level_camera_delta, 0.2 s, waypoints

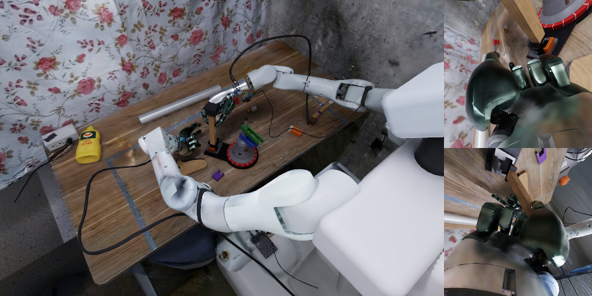R -40 818 714, -31 50 -81, 93 0 -35, 20, tips 43 -141 242, 43 -171 241, 37 -138 147, 59 -137 142, 72 -143 123. L -100 914 773, 74 2 67, -6 100 3, 34, tips -34 149 231, -32 194 230, -9 153 138, 12 156 132, 27 165 118. Camera 1002, 0 81 59, 100 0 0

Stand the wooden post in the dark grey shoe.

R500509500500500500480 L500500500500500500502t500500500i500499500r500500500
